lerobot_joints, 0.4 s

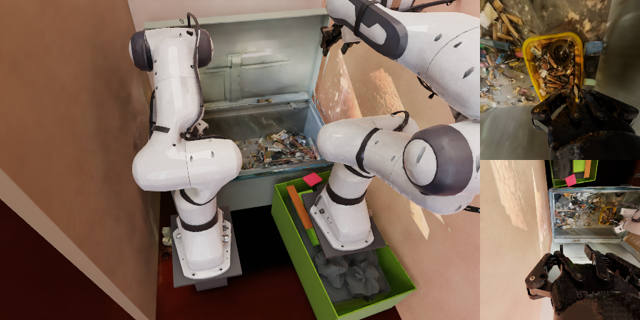R joints -3 -64 -1 -155 -1 110 -6, 308 -249 662, 34 -1 -94, 0 100 -1, 56. L joints -1 51 5 -134 18 198 -13, 473 232 88, 19 -1 -98, 8 100 0, 16. Camera -468 189 1138, 64 -12 -76, -19 -98 -1
{"right_j1.pos": -3.1, "right_j2.pos": -64.4, "right_j3.pos": -1.3, "right_j4.pos": -154.8, "right_j5.pos": -0.6, "right_j6.pos": 110.4, "right_j7.pos": -5.6, "right_grip.pos": 64, "left_j1.pos": -0.9, "left_j2.pos": 51.5, "left_j3.pos": 4.8, "left_j4.pos": -134.5, "left_j5.pos": 17.9, "left_j6.pos": 197.9, "left_j7.pos": -13.3, "left_grip.pos": 18}

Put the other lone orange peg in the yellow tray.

{"right_j1.pos": -3.1, "right_j2.pos": -64.4, "right_j3.pos": -1.3, "right_j4.pos": -154.8, "right_j5.pos": -0.6, "right_j6.pos": 110.4, "right_j7.pos": -5.6, "right_grip.pos": 64, "left_j1.pos": -6.1, "left_j2.pos": 48.6, "left_j3.pos": 4.7, "left_j4.pos": -136.2, "left_j5.pos": 18.7, "left_j6.pos": 198.7, "left_j7.pos": -12.4, "left_grip.pos": 26}
